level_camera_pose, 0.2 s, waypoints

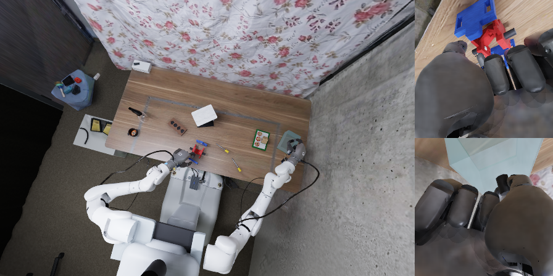R 558 1149 214, -7 77 64, -99 4 -15, 16, tips -25 -157 232, -23 -181 231, 0 -139 141, 17 -145 132, 34 -150 121. L -104 1189 90, 28 95 -12, 31 3 95, 25, tips -40 151 233, -40 186 233, -8 139 139, 10 147 132, 30 150 125. Camera 1305, 0 98 20, 100 0 0
R640787303493577564401504485016t500500500i500500500m500500500r500500500l500500500 L474797273528595488531503595025t500500500i500500500m500500500r500500500l500500500

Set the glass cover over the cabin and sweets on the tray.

R640786304494576564401505485000 L474797272528595488531503595024
